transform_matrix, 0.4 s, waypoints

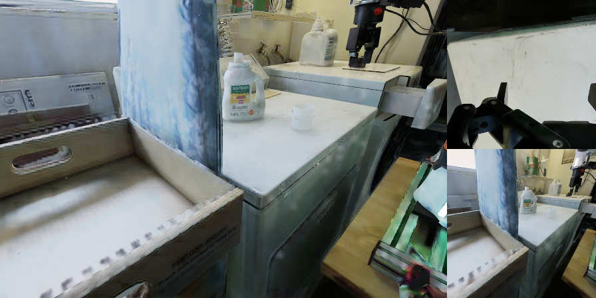R 316 -162 165, -6 1 -100, 10 99 0, 88. Camera 60 645 258, 67 -59 -46, -67 -74 -2
matrix: -0.993 0.103 -0.060 0.316 0.103 0.995 0.006 -0.162 0.061 -0.001 -0.998 0.165; gripper: 0.088

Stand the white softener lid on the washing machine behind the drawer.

matrix: -0.986 0.167 -0.008 0.369 0.167 0.986 0.002 0.008 0.008 0.001 -1.000 0.137; gripper: 0.087
